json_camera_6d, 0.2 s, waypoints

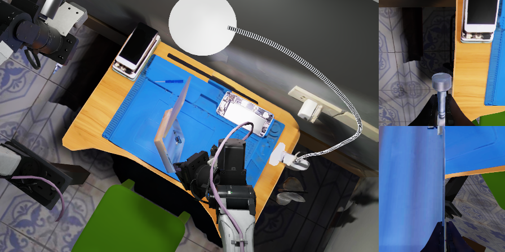R -30 102 842, -69 -15 71, 23 88 41, 2. L -288 -183 813, 9 -2 100, 87 49 -7, 6. Camera 975, 0 -15 -99
{"right": {"position": [-0.030, 0.102, 0.842], "rotation": [0.690, -0.444, 0.572, 0.229, 0.883, 0.409], "gripper": 0.002}, "left": {"position": [-0.288, -0.183, 0.813], "rotation": [0.489, -0.870, -0.064, 0.867, 0.493, -0.071], "gripper": 0.006}}

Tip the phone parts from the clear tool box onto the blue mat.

{"right": {"position": [-0.038, 0.100, 0.827], "rotation": [0.600, -0.428, 0.676, 0.163, 0.892, 0.421], "gripper": 0.000}, "left": {"position": [-0.288, -0.182, 0.813], "rotation": [0.488, -0.870, -0.066, 0.868, 0.492, -0.070], "gripper": 0.000}}
